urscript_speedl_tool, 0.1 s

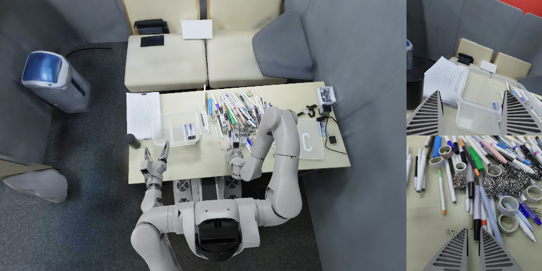R 166 1242 330, 1 87 49, 100 0 -3, 23. L -255 1065 307, -8 37 93, 93 -31 21, 119. Camera 1272, -1 95 32, 100 1 0

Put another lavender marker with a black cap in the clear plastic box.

speedl(in_tool([0.001, -0.021, -0.006, 0.00, 0.00, 0.00]), a=5) # right
rq_move(206) # right
speedl(in_tool([0.000, 0.000, 0.000, 0.00, 0.00, 0.00]), a=5) # left
rq_move(2) # left
